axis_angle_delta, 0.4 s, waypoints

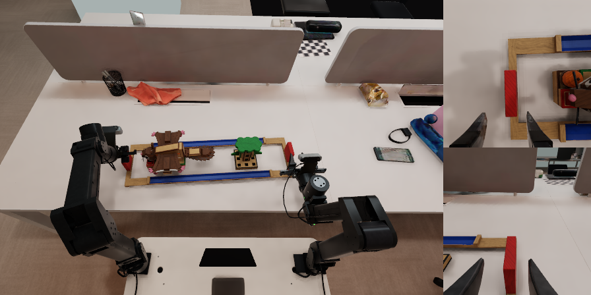R 373 -275 116, 99 7 -12, 7 -100 -3, 39. L 357 415 130, 46 5 -88, 8 -100 -1, 39. Camera -93 41 915, 53 -2 -85, 0 -100 2

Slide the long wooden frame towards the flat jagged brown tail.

right position: -1.8 -3.5 3.4; rotation: -0.44 0.90 0.00 3.0; gripper: 4.0
left position: -1.3 3.2 6.2; rotation: -0.36 -0.14 -0.92 0.7; gripper: 4.0
